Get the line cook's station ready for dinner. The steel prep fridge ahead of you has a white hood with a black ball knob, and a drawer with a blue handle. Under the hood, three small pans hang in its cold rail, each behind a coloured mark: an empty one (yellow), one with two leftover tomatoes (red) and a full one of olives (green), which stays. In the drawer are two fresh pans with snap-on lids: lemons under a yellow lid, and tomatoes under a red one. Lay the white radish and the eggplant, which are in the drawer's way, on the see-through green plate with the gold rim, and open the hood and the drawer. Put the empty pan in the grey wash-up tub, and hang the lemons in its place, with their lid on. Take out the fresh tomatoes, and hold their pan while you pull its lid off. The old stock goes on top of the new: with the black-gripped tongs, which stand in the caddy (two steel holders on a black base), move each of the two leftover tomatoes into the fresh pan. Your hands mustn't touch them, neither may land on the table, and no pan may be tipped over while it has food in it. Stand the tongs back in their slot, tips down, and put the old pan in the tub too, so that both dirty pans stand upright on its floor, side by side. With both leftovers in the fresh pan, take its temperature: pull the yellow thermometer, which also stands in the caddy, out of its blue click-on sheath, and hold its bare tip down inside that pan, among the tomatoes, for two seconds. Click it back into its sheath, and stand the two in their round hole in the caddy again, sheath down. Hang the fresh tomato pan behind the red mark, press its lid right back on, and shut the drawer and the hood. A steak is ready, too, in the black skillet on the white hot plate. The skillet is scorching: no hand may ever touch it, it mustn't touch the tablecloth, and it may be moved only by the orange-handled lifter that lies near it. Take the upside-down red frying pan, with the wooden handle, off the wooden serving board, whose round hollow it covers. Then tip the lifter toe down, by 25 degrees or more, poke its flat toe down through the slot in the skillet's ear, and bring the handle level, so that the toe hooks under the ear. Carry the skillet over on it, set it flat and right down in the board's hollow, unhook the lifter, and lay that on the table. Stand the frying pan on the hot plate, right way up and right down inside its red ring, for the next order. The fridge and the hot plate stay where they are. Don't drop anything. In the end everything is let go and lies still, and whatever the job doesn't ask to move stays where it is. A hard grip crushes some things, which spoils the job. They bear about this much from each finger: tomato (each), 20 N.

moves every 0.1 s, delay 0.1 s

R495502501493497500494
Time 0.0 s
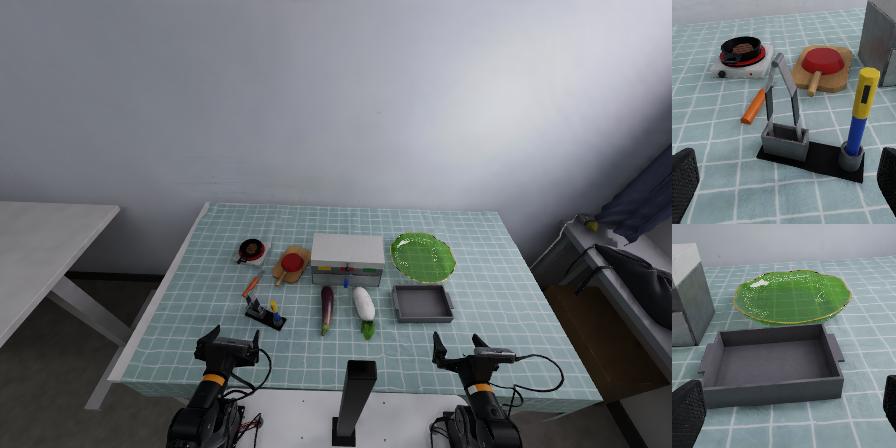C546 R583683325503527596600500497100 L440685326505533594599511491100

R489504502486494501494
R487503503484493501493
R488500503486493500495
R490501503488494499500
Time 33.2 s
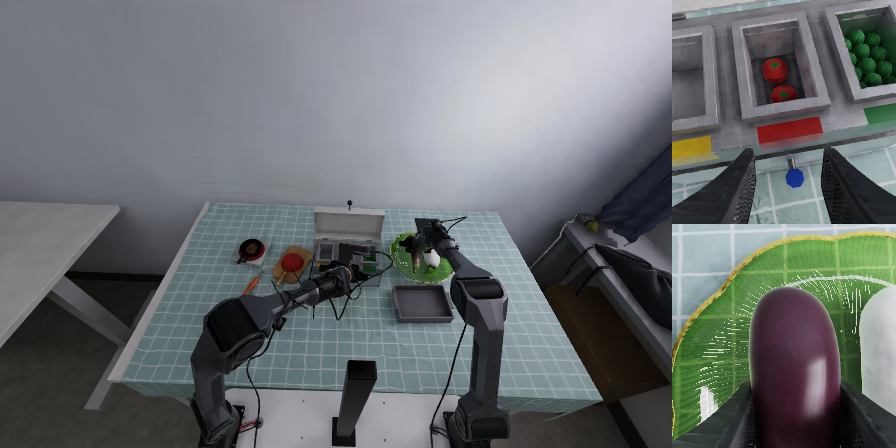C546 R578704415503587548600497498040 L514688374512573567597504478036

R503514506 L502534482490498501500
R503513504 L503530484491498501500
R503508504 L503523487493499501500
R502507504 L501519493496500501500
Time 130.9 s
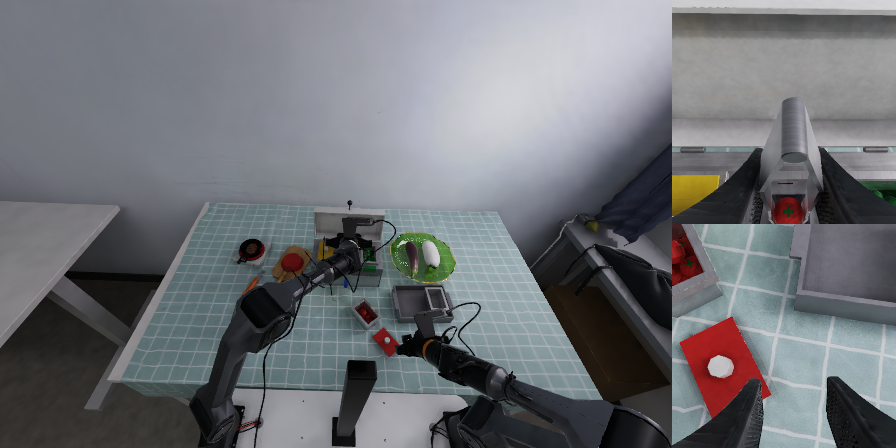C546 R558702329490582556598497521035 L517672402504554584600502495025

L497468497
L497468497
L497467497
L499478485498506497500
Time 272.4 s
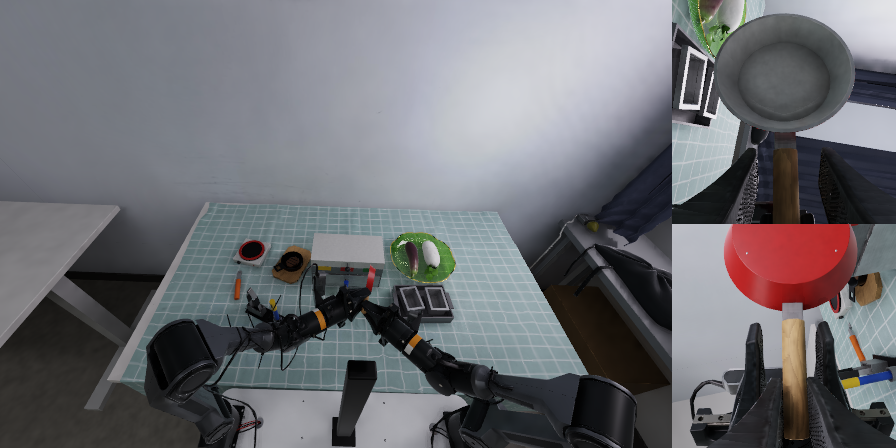C546 R520663337432511572499599484013 L528665341584514552507401515031

L500500500500500500487
L500500500500500500487
L500500500500500500489
L500499500500500500491
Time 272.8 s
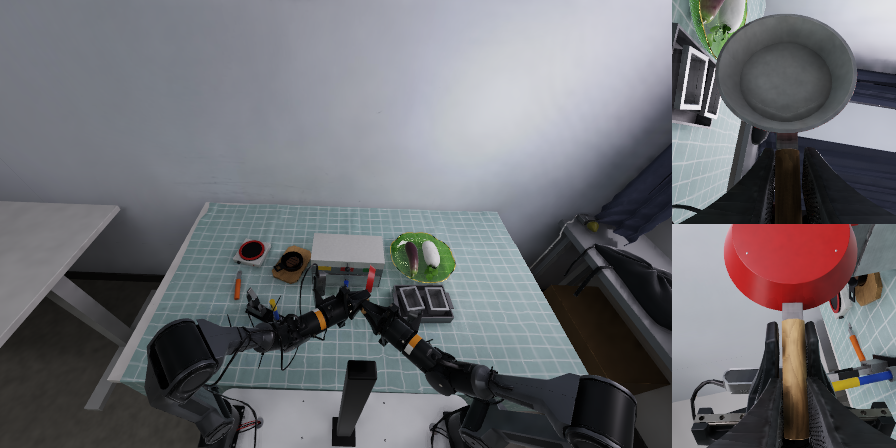C546 R521663337432511573499599484013 L528665341584514552507401515013

L500499500500500500492
L500500499500500500495
L500499500500500500495
hold
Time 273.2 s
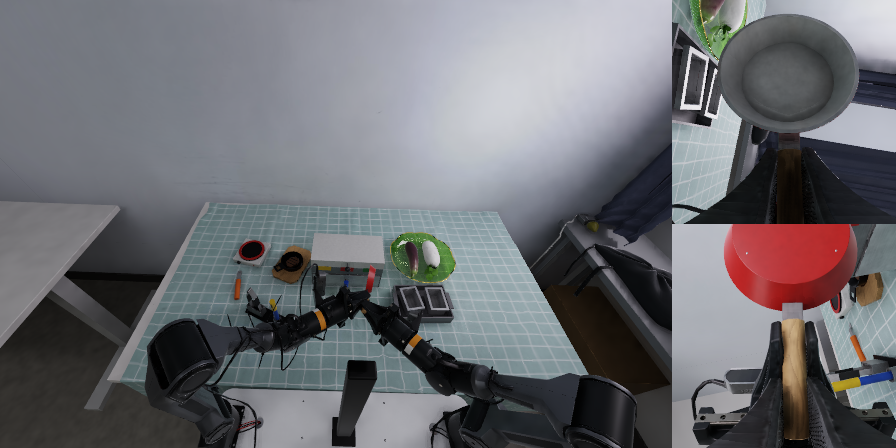C546 R521663337432511573499599484013 L528665341584514552507401515013

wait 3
R500500500500500500524
R500500500500500500524
R500500500500500500516
hold
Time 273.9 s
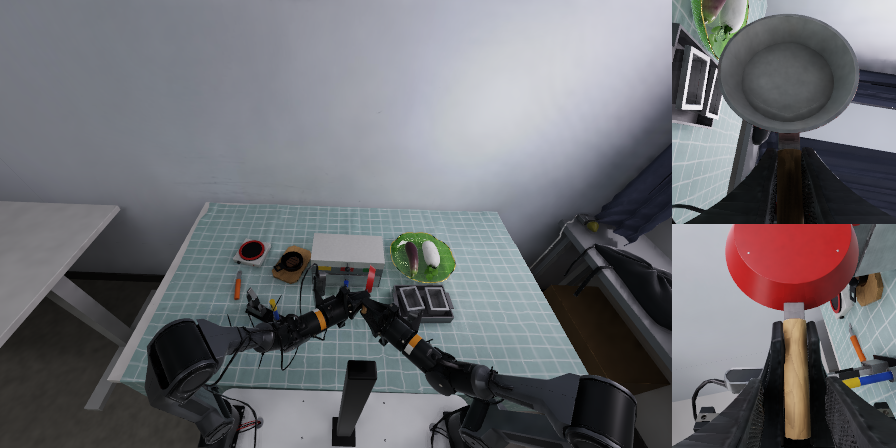C546 R521663337432511573499599484035 L528665341584514552508401515013

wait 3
R511499490
R522497479
R530499472
R525505478498500498500
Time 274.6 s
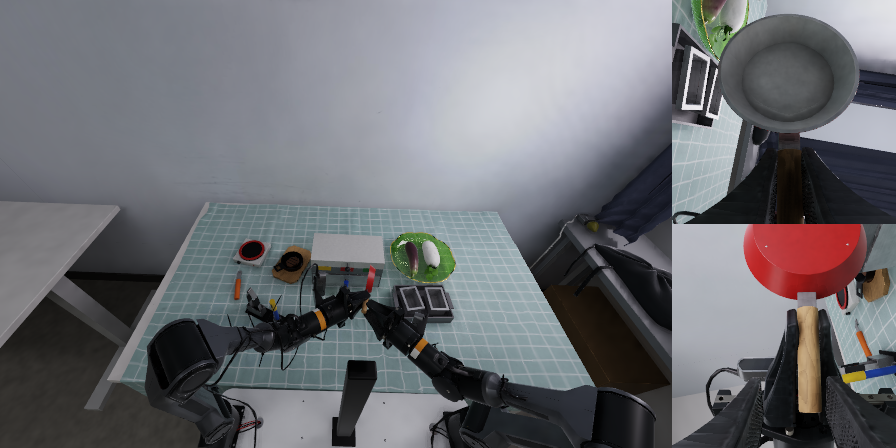C546 R525660332431508572497599486035 L528665342584514552507401515013

R514508488498500497500 L490493510505496502490
R506507495498500497500 L481487520510493505490
R502506497 L479486522511492506490
R502506498 L476484527511490507490
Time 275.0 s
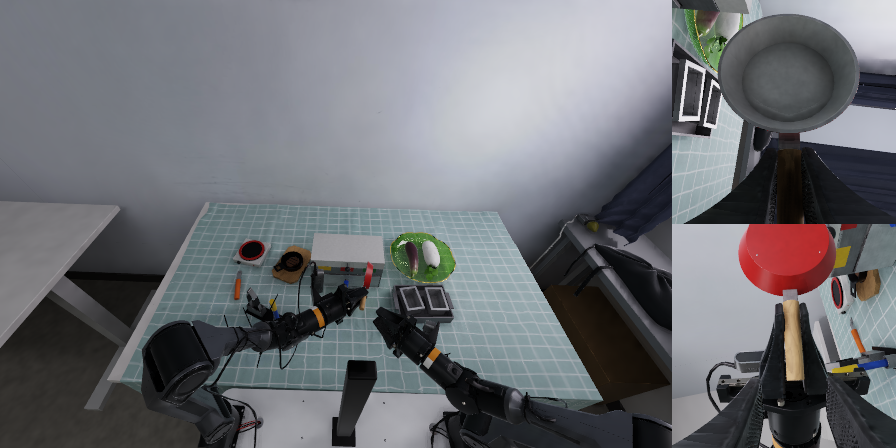C546 R528660329432509573498599485035 L525662345582513556510401508013

R502505499 L473483529512489509490
R502504499 L477486525510491508490
R501504499 L474488526511491509490
R501503499 L471489528511490511490
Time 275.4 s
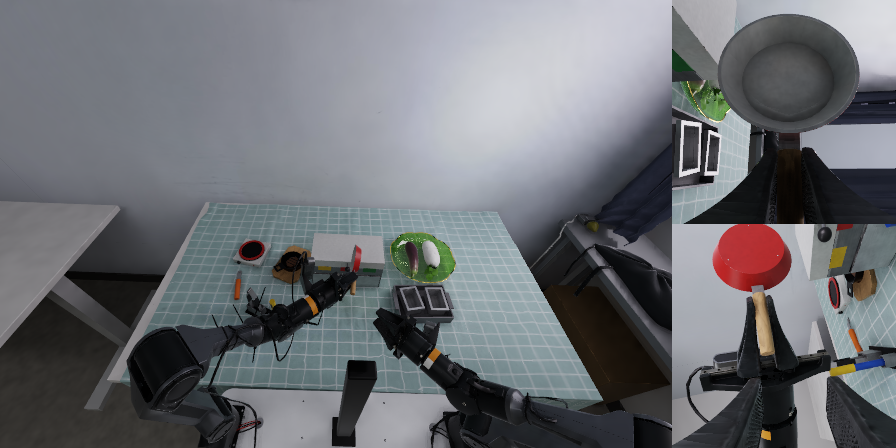C546 R528661329432511572498599484035 L518658354575511565518402497013

R501502499 L476491522509491510490
L473493523509491512490
L469496525509490514490
L474498520506492511490
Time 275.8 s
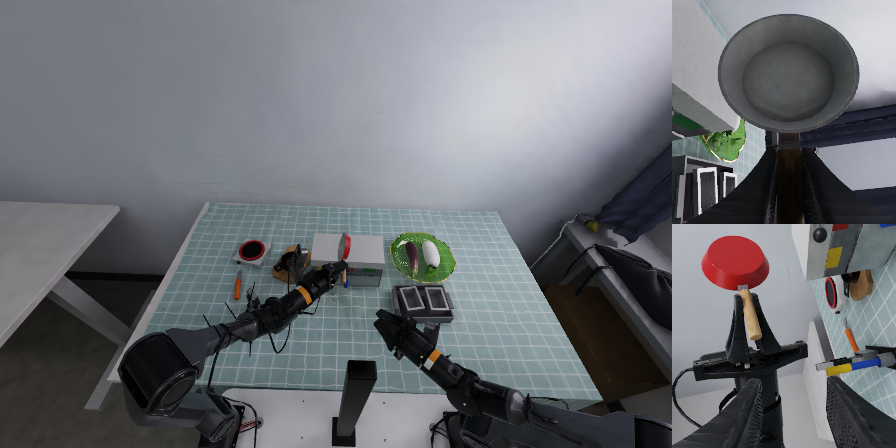C546 R529662328432511572499599484035 L510655362566512574530405488013

L472503519505492513490
L468506520505490515490
L473506516504492513490
L471510516503492514490
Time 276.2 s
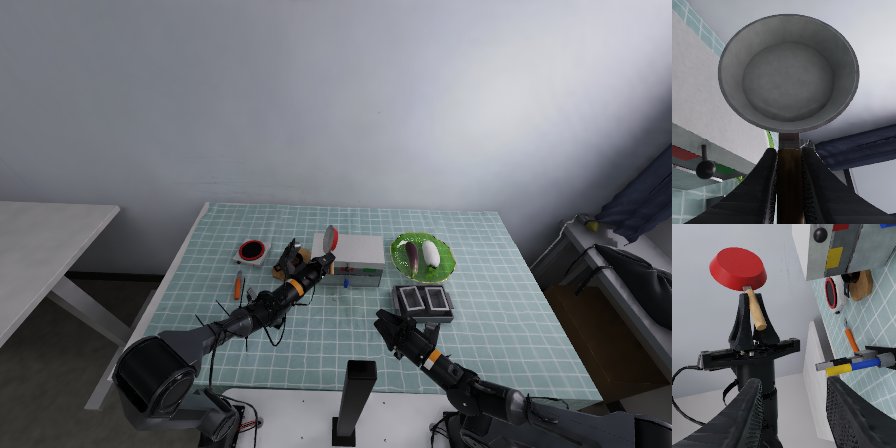C546 R529662328432511572499599484035 L501657369557517580545412486013

L467514516502492515490
L472512513502493513490
L469516513500493514490
L466520514499492516490
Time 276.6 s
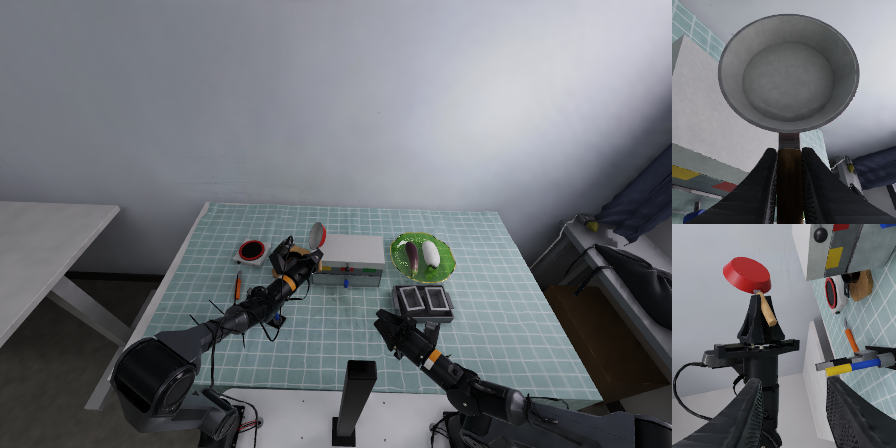C546 R529662328432511572499599484035 L493661373549522584558420487013

L470520512498493515490
L468522512497494516490
L465525514496493517490
L469523513496494515490
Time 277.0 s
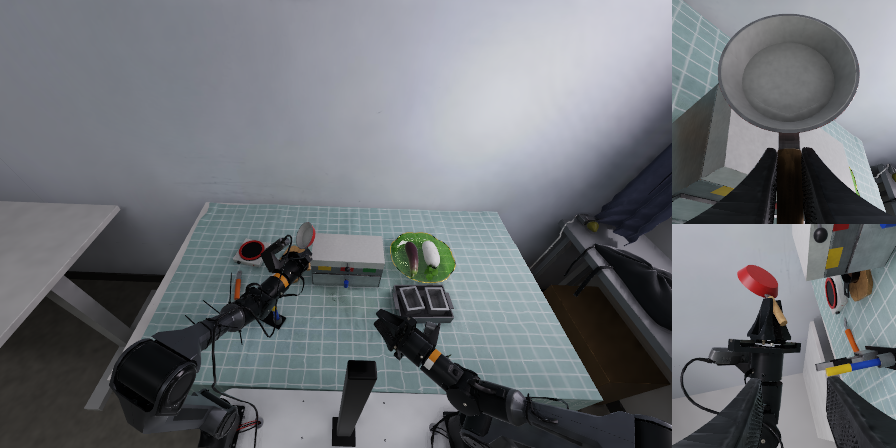C546 R529662328432511572499599484035 L483666378538530588572431492013

L469524513496495516490
L466525515495495516490
L468522513496495514490
L467524513495496515490
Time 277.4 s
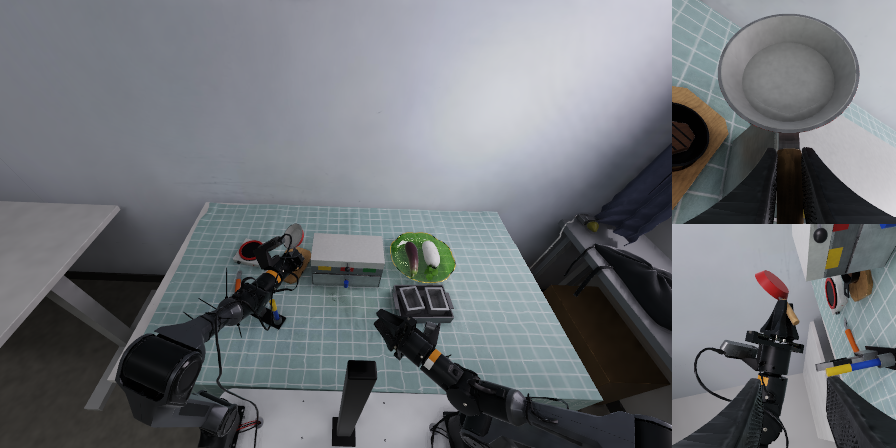C546 R529662329432511572499599484035 L472673382527538588583444499013

L466525514494496516490
L468523513494497515490
L466524513493497516490
L464525513492497516490
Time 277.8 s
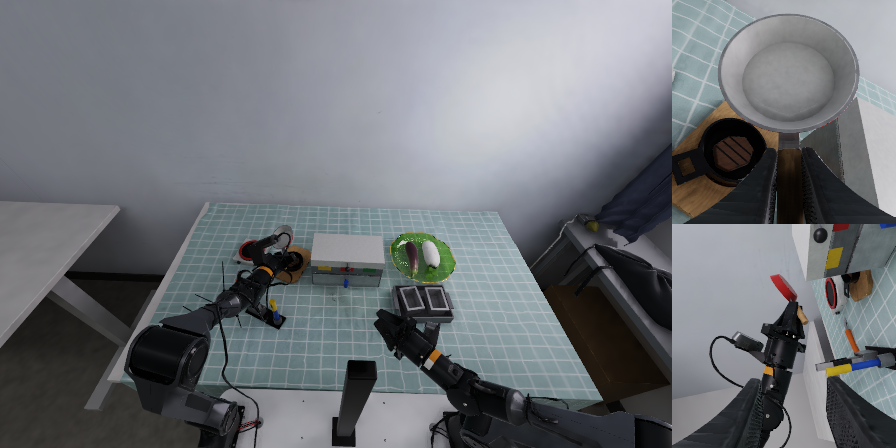C546 R529662329432511572499599484035 L462679387518546587590457504013

L466525513492498515490
L465526512492498515490
L463526513491499515490
L463525512491500515490
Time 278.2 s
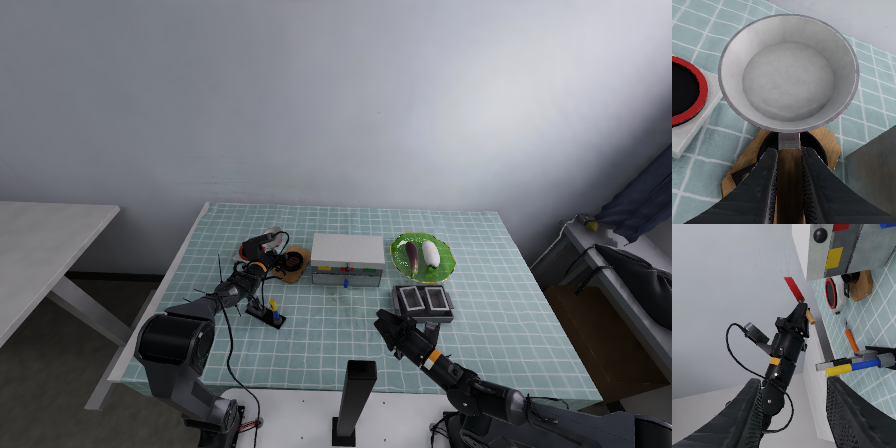C546 R529662329432511572499599484035 L451686392507554584596474508013

L462526512491500514490
L462527512491500514490
L462527513490500514490
L464525512490501513490
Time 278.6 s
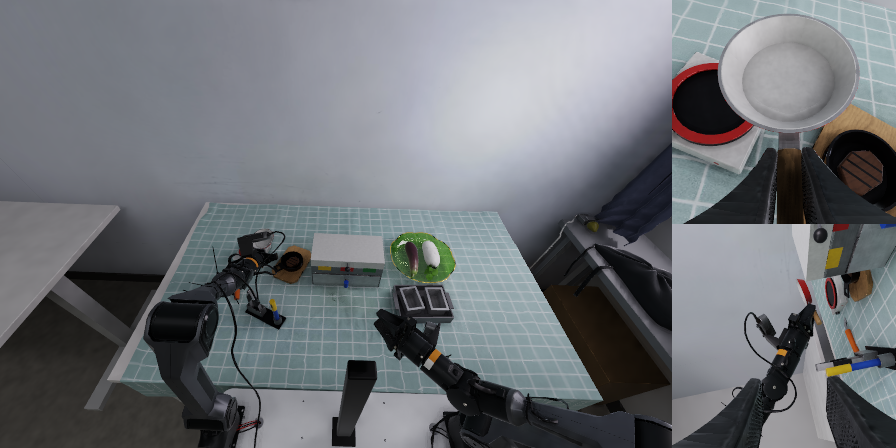C546 R529662329432511572499599484035 L439693397498561579599490510013

L468522509491501511490
L472520507493501509490
L476517505494501506490
L480515504494500505490
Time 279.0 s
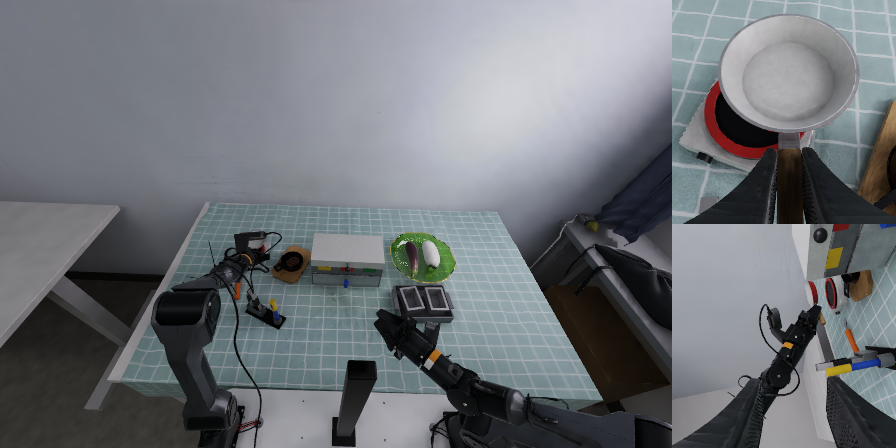C546 R529662329432511572499599484035 L431699400492565575600503508013

L484513503495500503490
L487511502495500502490
L490512500496499501490
L493513499497499500490
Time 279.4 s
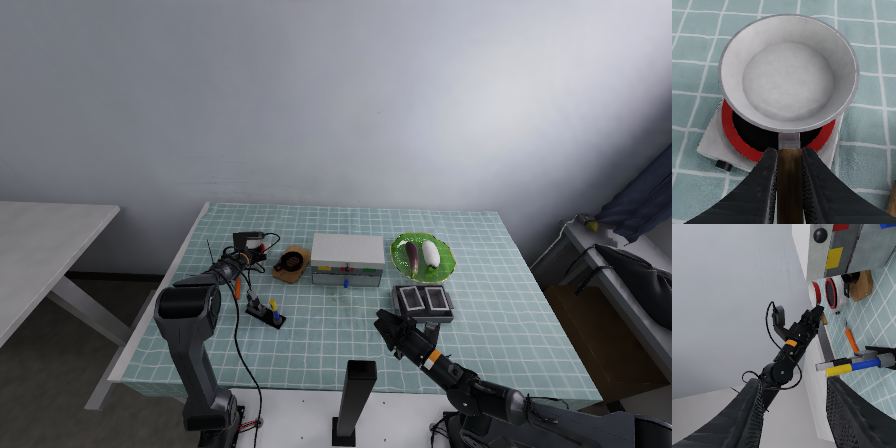C546 R529662329432511572499599484035 L427701402490567574600507507013

L494514498
L495515498
L496512498
L497509499
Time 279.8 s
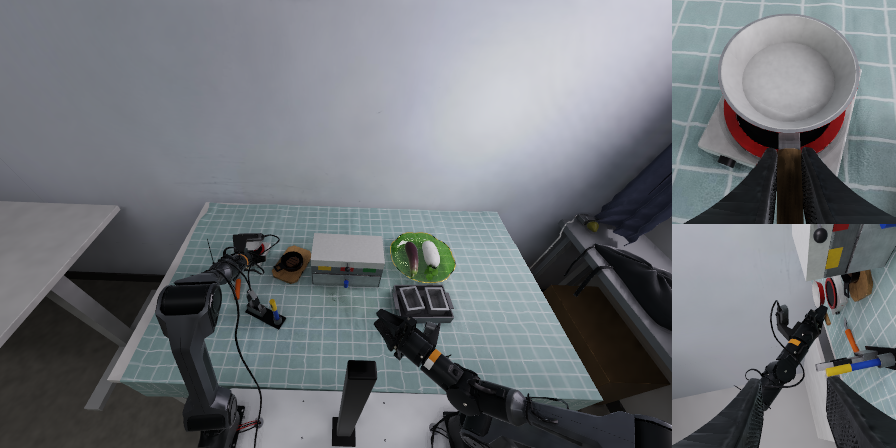C546 R529662329432511572499599484035 L427704402490568572599507507013

L498507499
L497506498
L497506498
L498506498
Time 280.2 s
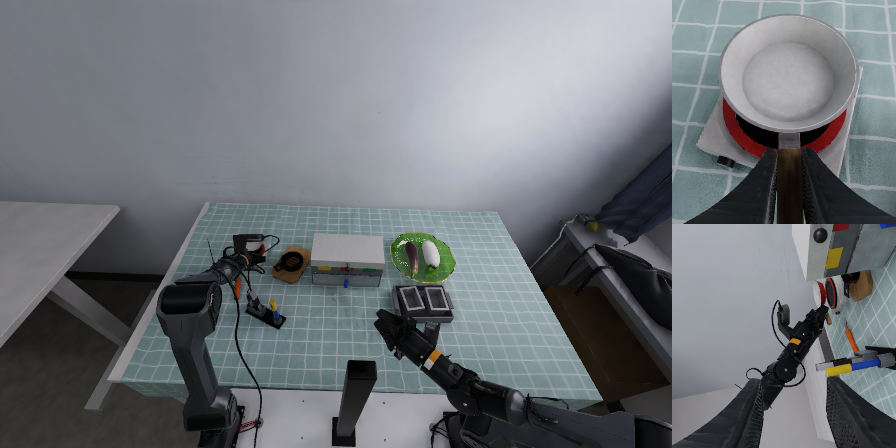C546 R529662329432511572499599484035 L426704402490568572600508506013

L498506498
L499504498
L499503499
hold
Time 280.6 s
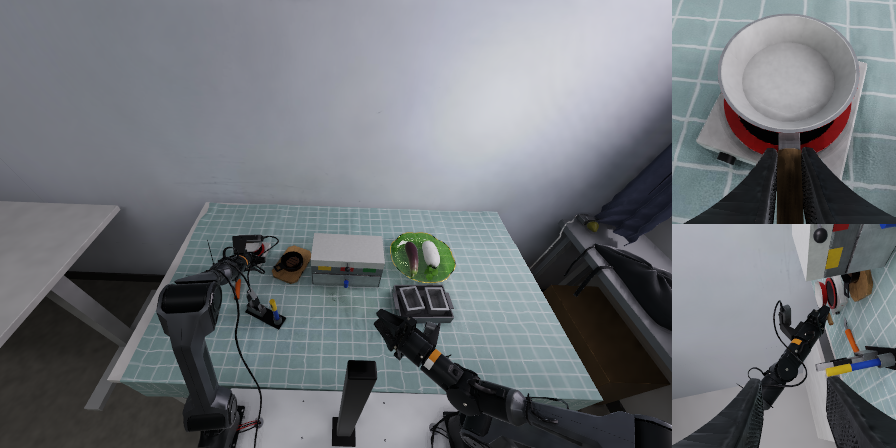C546 R529662329432511572499599484035 L426705401490569572599507507013

hold
hold
hold
hold
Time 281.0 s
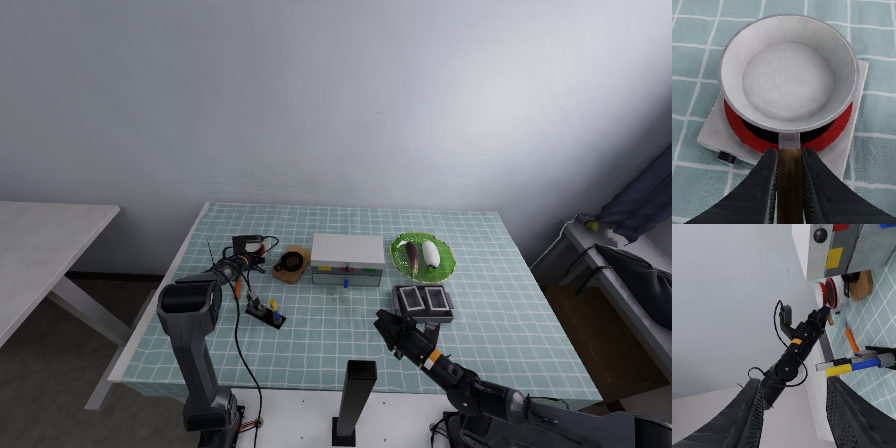C546 R529662329432511572499599484035 L426705401490569572599507508013

hold
hold
L500503499
L500506499501501500490
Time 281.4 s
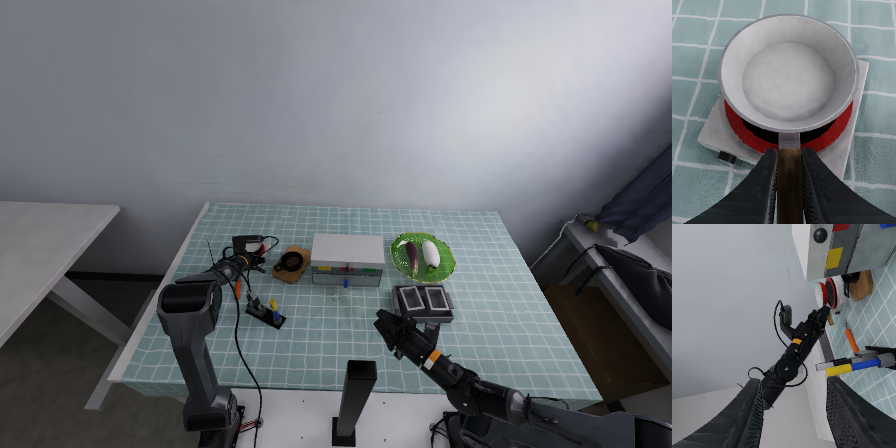C546 R529662329432511572499599484035 L426706401490569572599507508013

L500508499
L500508500
L500507501
L501507501
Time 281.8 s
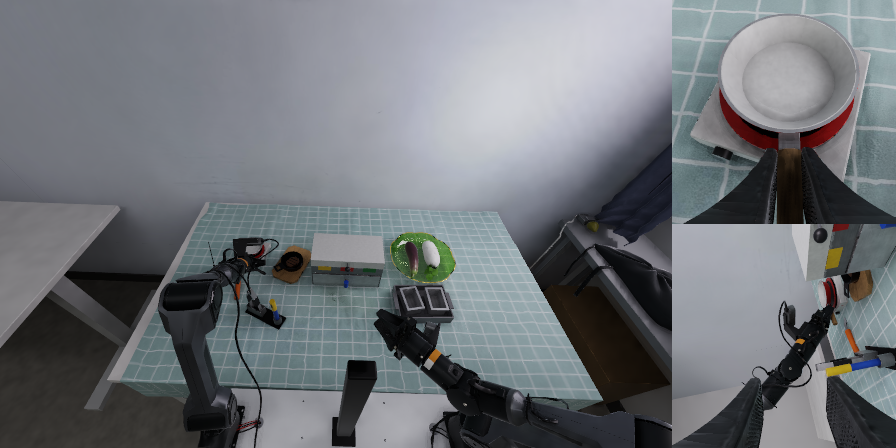C546 R529662329432511572499599484035 L426708401491568572600506507013

L501506501
L501505500
L501504500
L501502500
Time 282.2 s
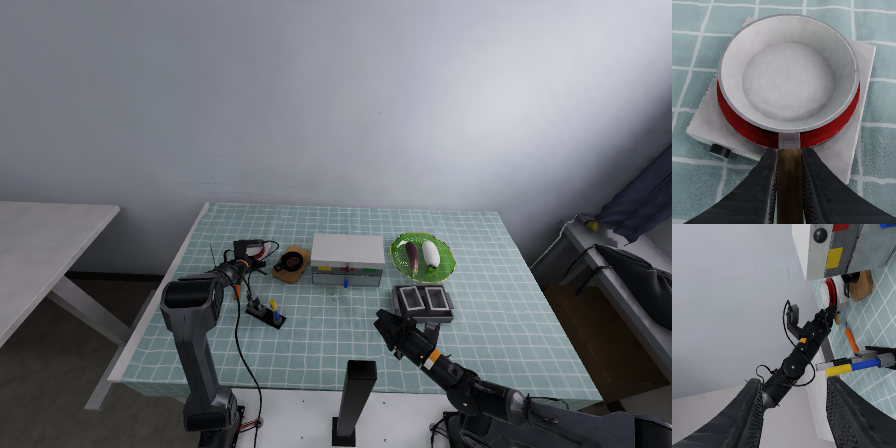C546 R529662329432511572499599484035 L426710401491568573600507507013

hold
hold
hold
hold
L500501500500500500524
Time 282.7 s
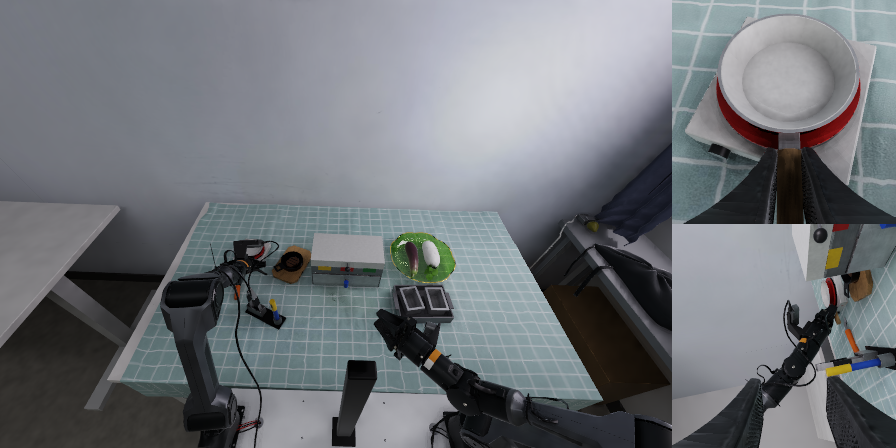C546 R529662329432511572499599484035 L426710401491568573600506507013

L500501500500500500524
L500501500500500500517
hold
L500502499
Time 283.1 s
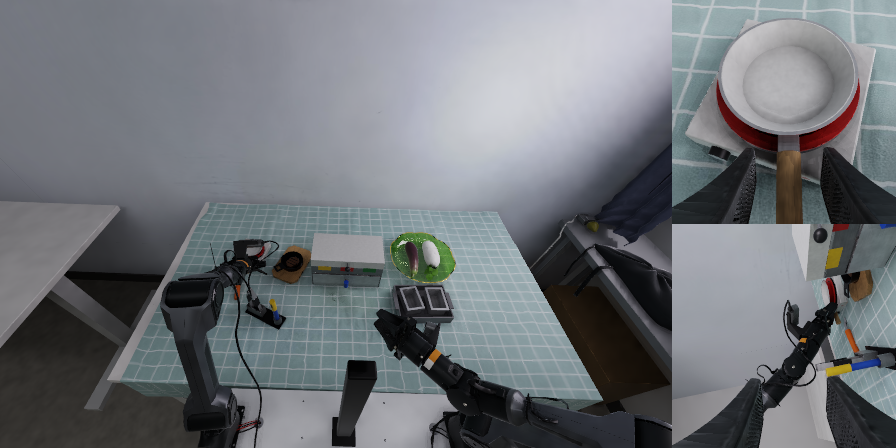C546 R529662329432511572499599484035 L426710401491568573600506507036

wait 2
L501492490
L503484482
L503475476
L504471474
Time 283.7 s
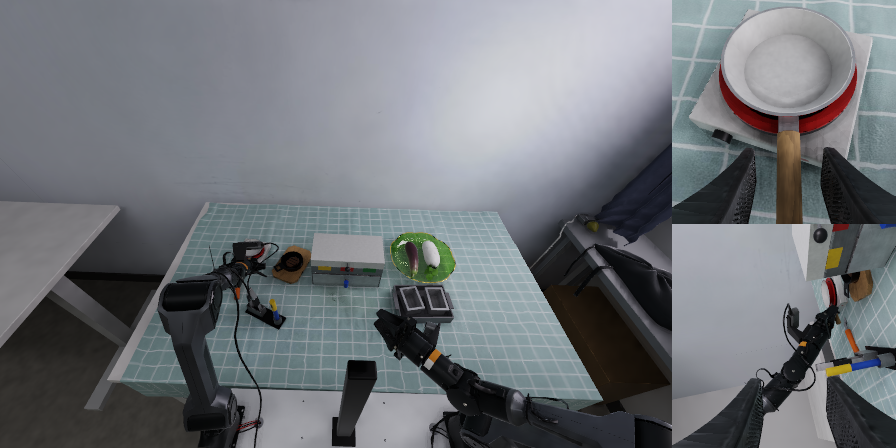C546 R529662329432511572499599484035 L426707397491568573600506507036

L502479482
L501490490
L500496496
L500497497
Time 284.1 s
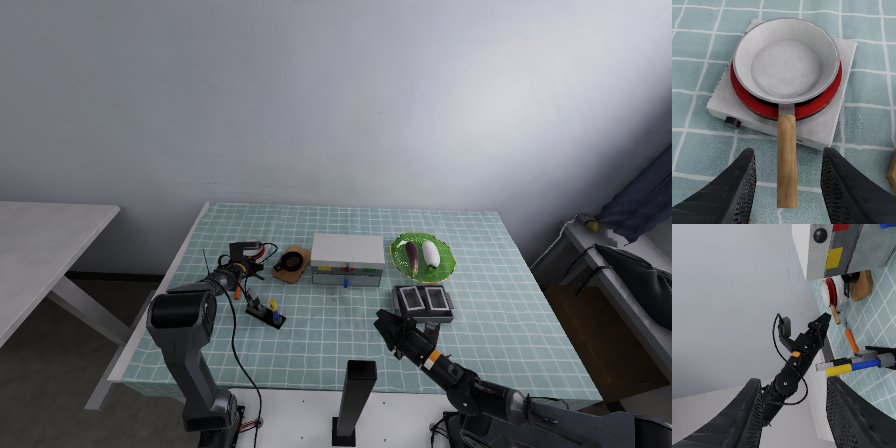C546 R529662329432511572499599484035 L427703393491567573600506507036

L500497498
L499497498
L500497499
L500498499
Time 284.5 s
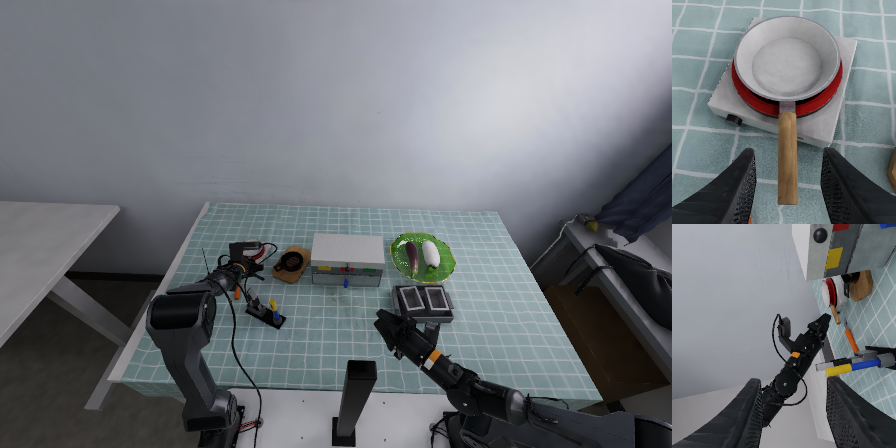C546 R529662329432511572499599484035 L427702392491568573600506507036

hold
hold
hold
hold
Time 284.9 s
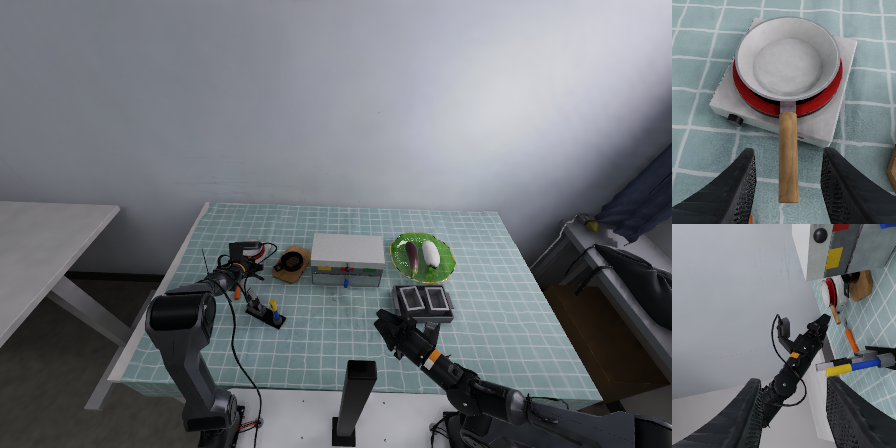C546 R529662329432511572499599484035 L427702392490568573600506507036

hold
hold
hold
hold
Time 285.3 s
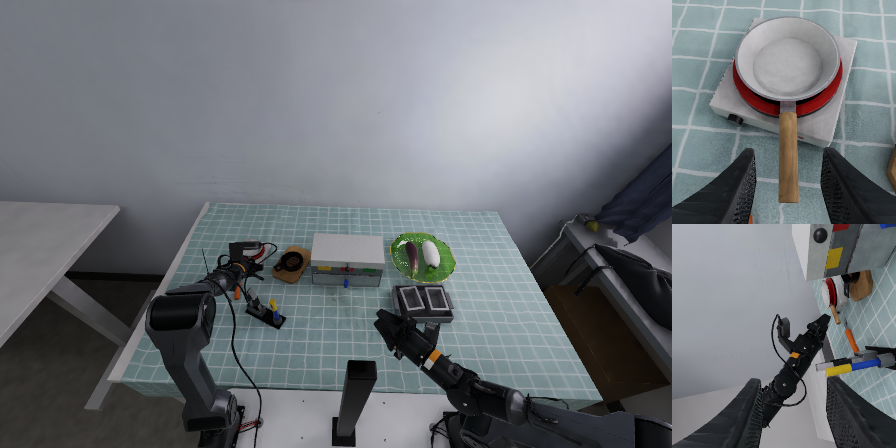C546 R529662329432511572499599484035 L427702392490568573600506507036

hold
hold
hold
hold
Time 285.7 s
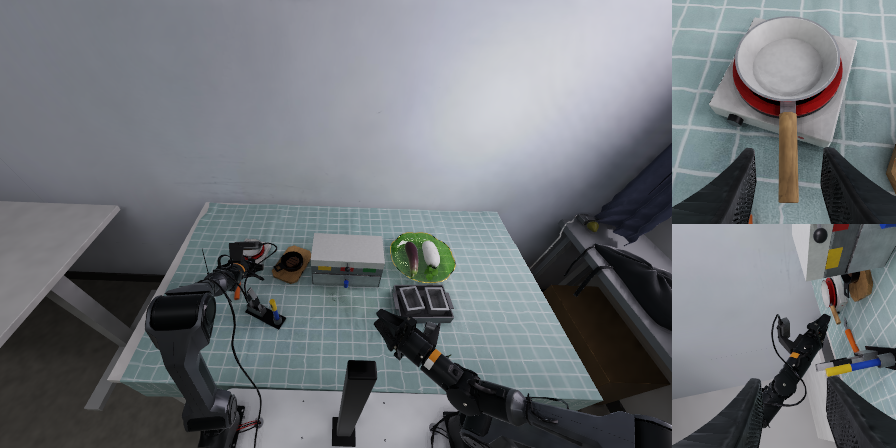C546 R529662329432511572499599484035 L427702392490568573600506507036

hold
hold
hold
hold
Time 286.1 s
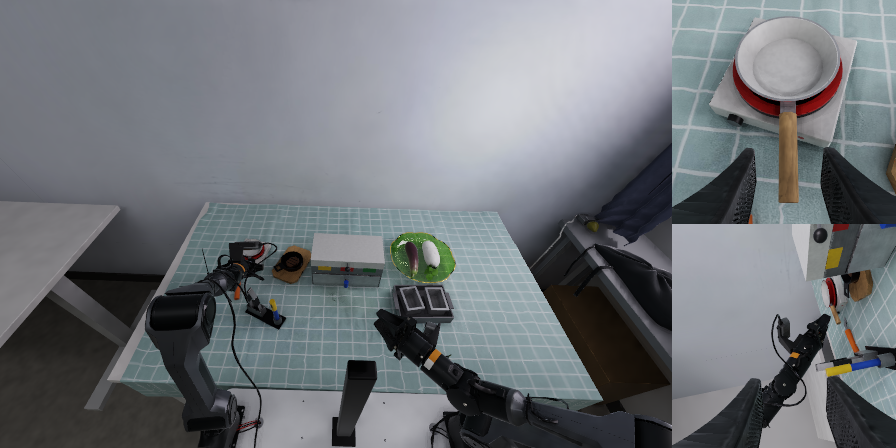C546 R529662329432511572499599484035 L427702392490568573600506507036

done
